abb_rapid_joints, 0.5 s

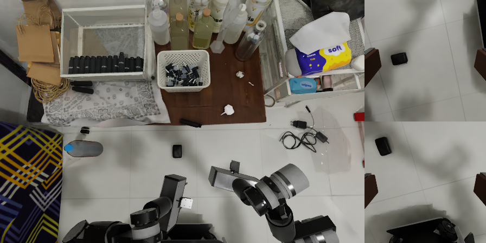R joints 149 -103 -111 -76 12 131 46, 554 -139 102, 9 -2 -100, -26 -97 0, 74. L joints -126 -109 147 -97 -35 115 25, 482 19 107, -6 -27 -96, -97 23 0, 74. Torso joints 203. Base. Camera 631 17 816, 15 0 -99, 0 -100 0
T_ROB_R: MoveAbsJ [149.0,-102.8,-111.5,-76.4,12.0,130.7,45.6], vmax, fine, tool0;
T_ROB_R: g_MoveTo 74.0;
T_ROB_L: MoveAbsJ [-126.1,-109.2,146.8,-96.8,-35.0,115.0,25.1], vmax, fine, tool0;
T_ROB_L: g_MoveTo 74.0;
Set_torso [203.0];
Set_base [0.0,0.0,0.0];

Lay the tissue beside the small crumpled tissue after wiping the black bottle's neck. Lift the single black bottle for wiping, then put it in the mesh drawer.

Set_base [25.0,-4.0,0.0];
